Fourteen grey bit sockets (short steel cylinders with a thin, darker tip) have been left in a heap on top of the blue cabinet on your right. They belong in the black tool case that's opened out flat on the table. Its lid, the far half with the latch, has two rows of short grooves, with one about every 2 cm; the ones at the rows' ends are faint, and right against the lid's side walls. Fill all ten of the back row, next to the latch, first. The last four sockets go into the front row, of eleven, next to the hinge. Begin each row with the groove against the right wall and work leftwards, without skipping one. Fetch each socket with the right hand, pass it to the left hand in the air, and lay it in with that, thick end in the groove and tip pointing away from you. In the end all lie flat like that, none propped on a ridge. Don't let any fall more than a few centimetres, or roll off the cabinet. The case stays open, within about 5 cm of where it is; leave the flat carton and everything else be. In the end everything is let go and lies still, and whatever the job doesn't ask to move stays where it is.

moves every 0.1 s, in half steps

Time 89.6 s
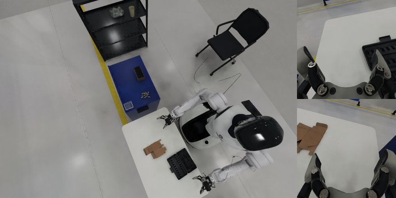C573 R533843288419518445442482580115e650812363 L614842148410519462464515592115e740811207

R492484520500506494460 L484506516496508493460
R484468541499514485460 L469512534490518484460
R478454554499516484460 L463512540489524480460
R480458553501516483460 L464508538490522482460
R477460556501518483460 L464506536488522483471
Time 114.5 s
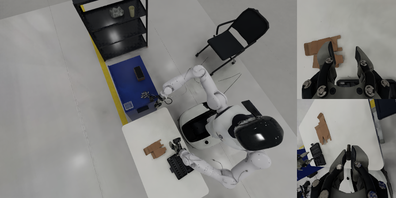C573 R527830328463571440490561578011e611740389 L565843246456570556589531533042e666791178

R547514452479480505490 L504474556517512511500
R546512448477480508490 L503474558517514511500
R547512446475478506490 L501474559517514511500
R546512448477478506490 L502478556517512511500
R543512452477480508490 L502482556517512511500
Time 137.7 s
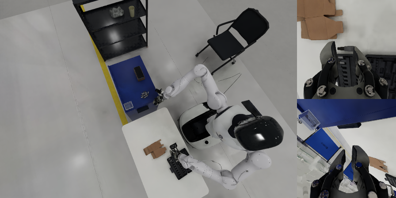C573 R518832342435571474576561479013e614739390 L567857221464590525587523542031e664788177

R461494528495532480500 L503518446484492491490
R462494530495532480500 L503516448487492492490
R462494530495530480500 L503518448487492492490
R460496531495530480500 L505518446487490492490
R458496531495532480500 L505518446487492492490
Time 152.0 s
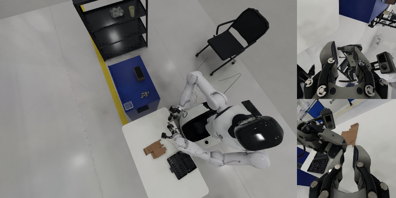C573 R559836297435514425442554561019e610761388 L559836290468554578470417546032e652796213

R483492556519502500500 L517488439491510503490
R474492555523502499500 L516500435484518508490
R467494553525502498494 L510512431480522511490
R464490550525500498494 L508518432478522510490
R461488547525498498500 L508524430477522508490
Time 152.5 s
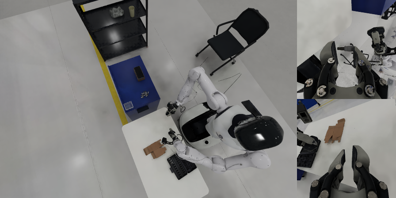C573 R552835311435531431444542571014e609745388 L563838274477563574484423561032e652792202

R461488547525498498500 L508522430476524510490
R462488549527498497500 L507524428476524510490
R461488552527496497500 L508524430476524510490
R458488550528494497500 L508526430473524509490
R457488553528492497500 L510524429473524509490
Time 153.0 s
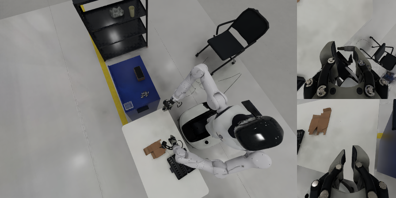C573 R544834323440550438442526577014e610732386 L565844257485576563506437577032e650786196

R458486550528490497500 L508522430474526511490
R457488553528490497500 L509524427474526511490
R458488550528488497500 L510524429473526509490
R459490554530488496500 L510524429473526509490
R459490554530486494500e490476482 L508522430472528510490
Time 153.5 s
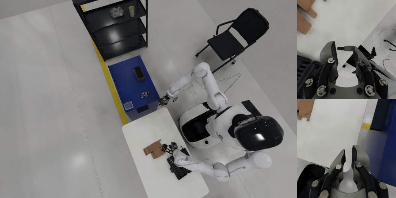C573 R535832336449568447435510575014e610724383 L567849240490587548531457585032e649781191

R459490552530484494500e488484483 L508522430472526510490
R459494554530482496500 L508522430474526511490
R461496552528482497500 L510522431474528511490
R461498553528480495500 L510522431474528511490
R462498551526480495500 L509520434474526511490
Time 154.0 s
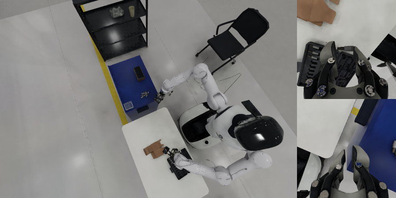C573 R526831349462582459423496563014e607723380 L569855223490595528555481581032e650778186

R461500552527480497500 L508522432476526510490
R462502549527480497500 L508522432476526510490
R462504549527478497500 L508524432475524508490
R462504551524478496500 L509524434475524508490
R462506551525478498500 L510524435476524510490
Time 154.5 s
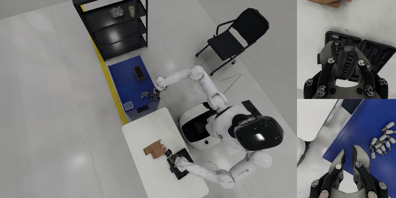C573 R518831361471591471412487546014e602729379 L570860207486598512571501570032e653777181

R461508553525478498500 L511524433478524510490
R466510548520480497500 L511524439481520506490
R470512542516484499500 L508520449485516505490
R480512534515486499500 L507516459487514505490
R488506521508492499500 L504510475492508503490
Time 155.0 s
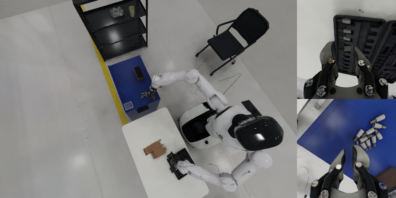C573 R510833372476596482405481527014e594735374 L572866193480598499581517556032e657776176

R491504516506494500500 L504508482496504501490
R489504517504494501500 L502508480496504501490
R489504517504496501500e479500475 L505510477494504500490
R491504516504498499500e481498475 L504510482
R493504515506496498500 L505508484498504501490
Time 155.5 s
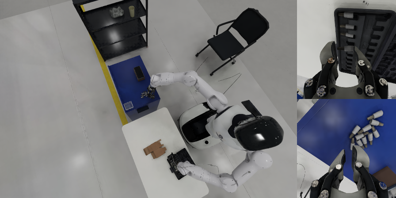C573 R507834375477596485405480522014e591735370 L572867189479598497583520553032e658776175

R494504515 L504508482
R494502513503496501500 L504510482496502501490
R491502511 L504508486
R494502506e489500485 L505506490
Re491496486 L503504497
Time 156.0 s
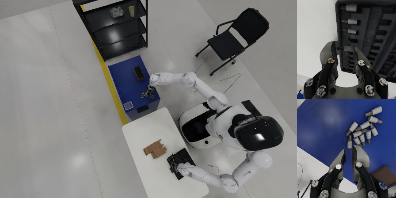C573 R506834377477596485404480520014e589737367 L572868186478597496583521551032e659776174

L502504499
L504504499
L504502499
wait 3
R492522496 L500516500
R485546493500502500500 L501532497
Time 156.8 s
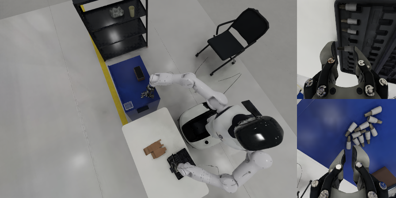C573 R504837377476596486404479521014e587738366 L573870186478597495583521551032e659777174

R491548492 L502532499
R497538497 L500524500
R497524499 L496516501
R497516499 L499514503
R498508501 L500506500
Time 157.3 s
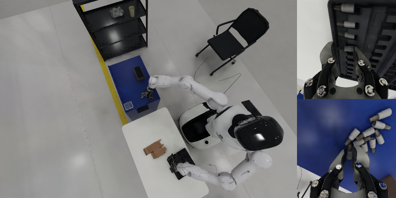C573 R503844376477596486404480521014e584744362 L573875186478598495583521551032e658779177

hold
R499500498500500500493 L498500501500500500514
R501500497500500500493 L498500501500500500505
hold
hold
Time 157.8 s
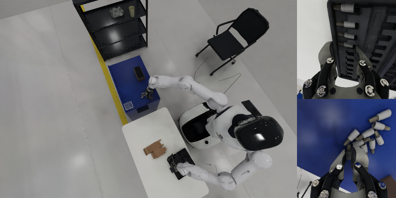C573 R503844376476596486404480521011e584744362 L573876186478598495583521551037e658779177

hold
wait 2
R500488500 L500486500
R500476500 L500474500
R497456499 L497454499
R497444499e506460500 L497442499
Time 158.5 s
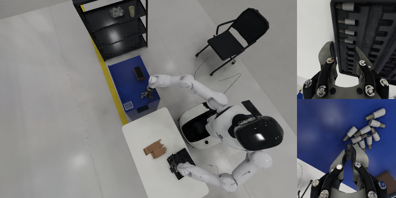C573 R503838377477596487404480521011e585741363 L573870186479598495583520551037e659777175

R497462497e502472495 L496460499
R497484497 L496484499
hold
hold
hold
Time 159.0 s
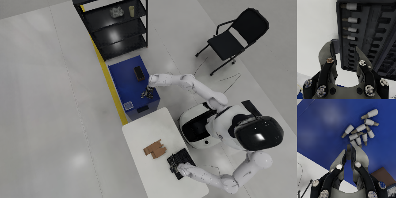C573 R503835376477596487404480521011e586737363 L573867186478597495583521551037e659775173

R515494476494506496490 L498488526503502503506
R529490454489512493490 L497476552506506504506
R535488442482518491490 L494470568511508509505
R535488442480522490490 L493470566514510510500
R538490443477524489490 L495470565517510511500
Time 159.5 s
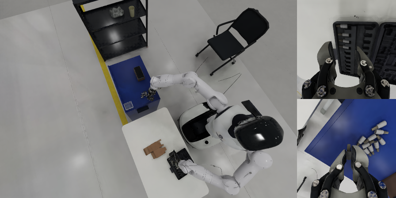C573 R510833365481596478408490537010e589731365 L572861199473596505585522547042e661775172

R537492441475524489490 L494470568519512513500
R538494443475522489490 L494470568519512513500
R538494443473522490490 L497474565517512511500
R536496445473522490490 L495474567517512513500
R536498445473522490490 L495472565519512513500e514518497
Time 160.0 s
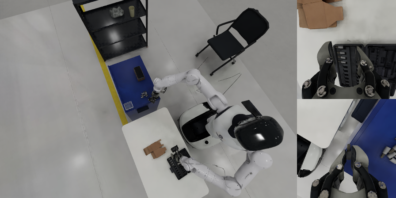C573 R520832351483590460417509555010e594727370 L570854216464591523588524541042e663776170

R538498445471520491490 L497472565519514513500e515520499
R539498442471518489490 L497472566522514514500
R538500443471516489490e525516536 L497474566522514514500
R536502443470516491490e528522539 L497474565519514513500
R536500439467516490490 L497472565519514513500
